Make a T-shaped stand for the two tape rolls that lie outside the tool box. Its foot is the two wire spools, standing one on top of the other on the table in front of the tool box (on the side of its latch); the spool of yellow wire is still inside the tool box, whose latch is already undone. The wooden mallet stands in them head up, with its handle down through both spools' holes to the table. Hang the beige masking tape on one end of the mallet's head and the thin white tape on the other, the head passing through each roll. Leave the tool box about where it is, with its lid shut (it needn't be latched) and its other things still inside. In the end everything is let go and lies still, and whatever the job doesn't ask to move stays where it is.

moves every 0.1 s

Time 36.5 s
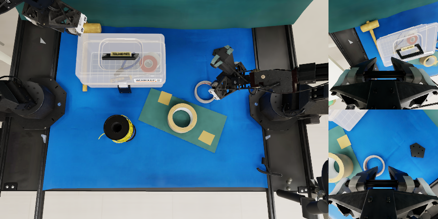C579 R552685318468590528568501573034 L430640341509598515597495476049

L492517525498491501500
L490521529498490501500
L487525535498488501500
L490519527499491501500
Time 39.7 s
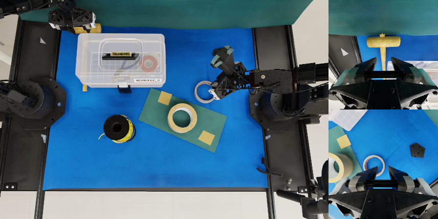C579 R552685318468590529568501573034 L421682366500600507600499503049

hold
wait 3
R500503501 L499502501500499500500
R500506501 L499506502
R500512502 L498512502500497501500
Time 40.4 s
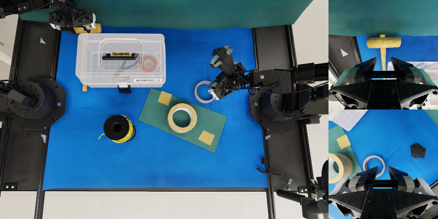C579 R552686318468590528568501573034 L420684367500600507600500503050

R502518502 L498516503500497500500
R502520501 L498518503
R502519500 L498517502
R502515500 L499514500
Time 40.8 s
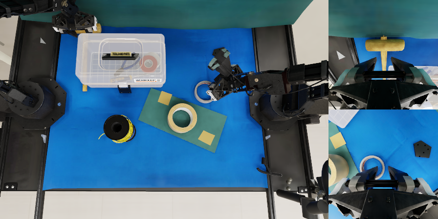C579 R552692318468590529569502573034 L420690367500600507600500505050

R502511500 L500511500
R502508500 L500509501
R503507500 L500508500
R502506500 L500508500
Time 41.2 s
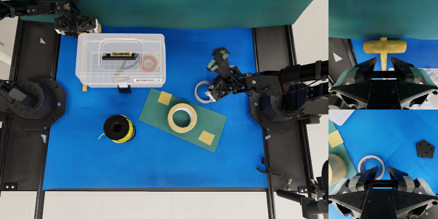C579 R552695318467590528568502573034 L420693368500600507600500505050

R503505500 L499507500
R503503500 L500506500
R503502500 L500506500
R503502500 L499504500
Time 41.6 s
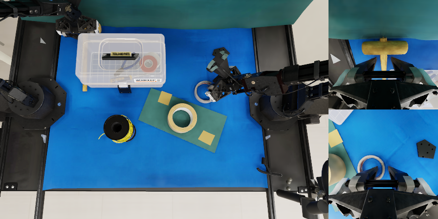C579 R552695318467590528568501573034 L420695368500600507600500505050

R503502500
R503501500500500499466
R502501500500500499466
R501501500500500499481
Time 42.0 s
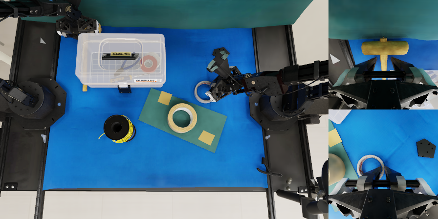C579 R552695318468590528568501573010 L420696368500600507600500505050

R501501500500500500492
R501500500500500500492
R501501500500500500492
L500499500500499500460
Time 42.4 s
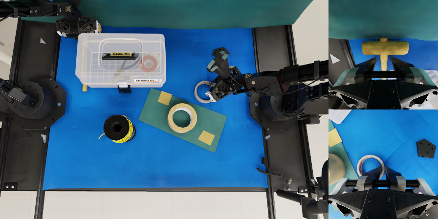C579 R552695318468590528568501573010 L420696368500600507600500505043

L500500500500500501460
L500500500500500500464
L501499500500500500480
L501500500500500500480
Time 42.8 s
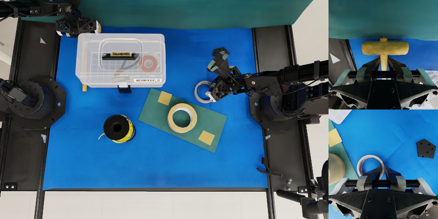C579 R552695318468590528568501573010 L420696368500600507600500506021

L501499500500500500480
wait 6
L498496501
L495493501
L488484501
L482476502
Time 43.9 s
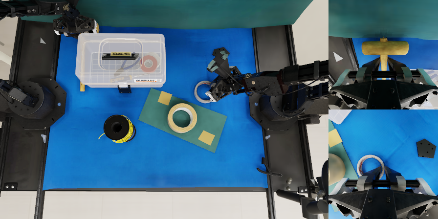C579 R552695318467590528568501573010 L417693367499600505600501506021

L481469502
L482466501
L490463500
L499461501502502498490
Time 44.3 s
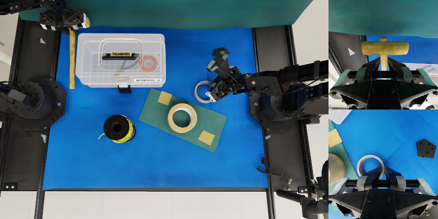C579 R552695318467590528568501573010 L411683366499600504600501507021

L507459500505506495490
L511458499507509492490
L516454495509512488490
L520450492511515486490
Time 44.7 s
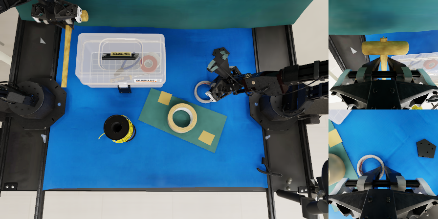C579 R552695318467590528568501573010 L415669364509599510600491495021

L524448490511516485490
L526449487511516485490
L528449486511517485490
L531448484511518485490
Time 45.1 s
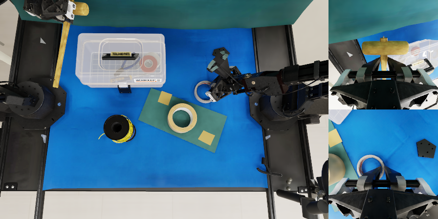C579 R552695318467590528568501573010 L421653359528594518594477475021

L532449483511518485490
L533450481510519485490
L533450480510519485490
L534451478510519485490
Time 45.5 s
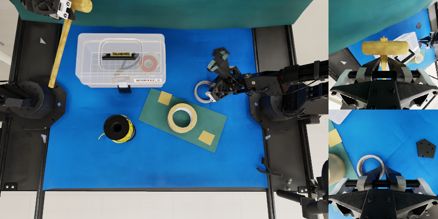C579 R552695318467590528568501573010 L431638352547586519582466454021

L534452477510518485490
L535452476509519485490
L534454474509519485490
L533455472509519484490
